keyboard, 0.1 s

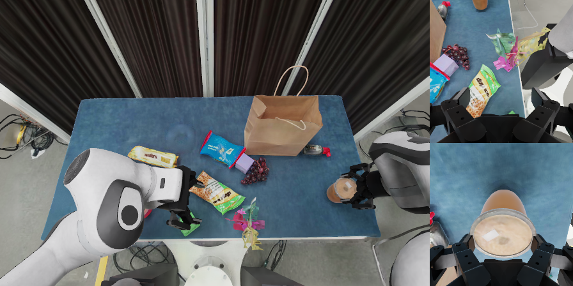R 424 772 174, -35 93 8, -17 3 -99, 71. L -49 636 106, 58 81 -5, -6 -2 -100, 85. Camera 869, -1 91 41, 100 1 0

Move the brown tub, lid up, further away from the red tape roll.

R> x40 L> d8 r2 s3 j1
